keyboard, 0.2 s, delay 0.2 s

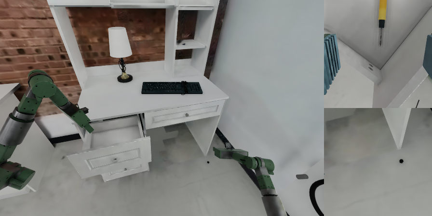R 390 755 541, -2 68 73, 100 5 -1, 86. L -349 478 462, 14 97 19, 81 0 -59, 59. Base. Camera 543, 1 62 79, 100 -1 0

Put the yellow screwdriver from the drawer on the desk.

L> x1 B 7 -6 -1.0
